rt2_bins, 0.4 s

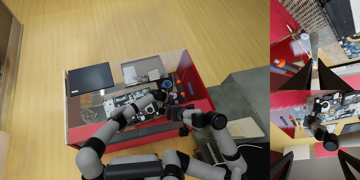R 282 -229 361, 58 8 -81, -6 100 5, 89. L 472 -232 68, 36 -12 -92, 33 94 1, 11. Camera -15 -18 1162, 47 -1 -88, -5 -100 -2

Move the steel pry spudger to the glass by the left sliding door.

0 128 128 128 128 128 128 3 119 169 132 128 129 139 240
